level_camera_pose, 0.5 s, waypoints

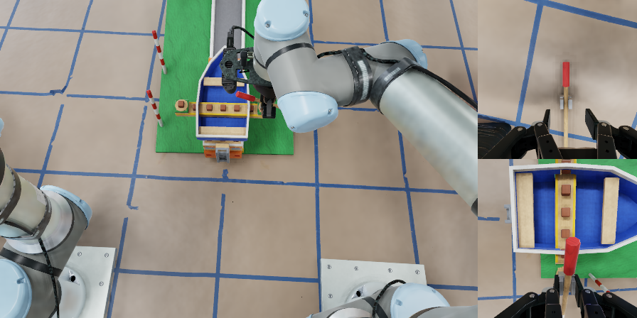R 69 693 431, 1 99 15, 3 -15 99, 23. L -679 828 266, 0 100 0, 18 0 -98, 53. Camera 900, 1 92 39, 100 -1 0
R517673358501599515503485599023 L330707316500600500518500402053

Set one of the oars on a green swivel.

R517675358501599515503485599000 L330707316501600500518500402053
